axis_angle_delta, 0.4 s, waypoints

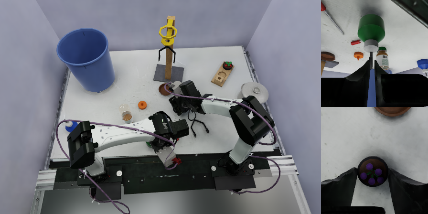R 328 -86 33, 49 40 -77, 63 -78 0, 57. L 133 58 138, 15 9 -98, -51 86 0, 6. Camera -158 35 957, 47 -2 -88, -5 -100 0

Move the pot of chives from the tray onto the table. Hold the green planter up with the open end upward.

right position: 0.2 0.1 0.4; rotation: 0.54 -0.14 -0.83 0.7; gripper: 1.6
left position: 0.0 0.0 0.0; rotation: -0.44 0.55 0.71 0.6; gripper: 0.0
